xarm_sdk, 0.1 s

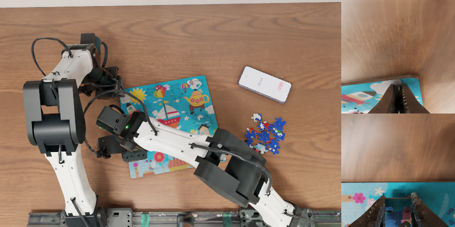R 211 165 33, 1 21 -98, 98 18 5, 26. L 401 208 20, -2 -36 -93, 100 -7 0, 0. Camera 27 30 890, 33 1 -95, 0 -100 -2
right.set_servo_cartesian([210.7, 165.5, 32.8, 177.3, -11.7, 101.1])
right.set_gripper_position(236)
left.set_servo_cartesian([401.1, 207.7, 19.8, 180.0, 21.4, 86.0])
left.set_gripper_position(0)

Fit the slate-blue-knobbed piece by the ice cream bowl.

right.set_servo_cartesian([210.6, 162.9, 31.0, 177.3, -11.0, 100.9])
right.set_gripper_position(199)
left.set_servo_cartesian([392.4, 208.9, 8.9, 181.9, 20.5, 86.2])
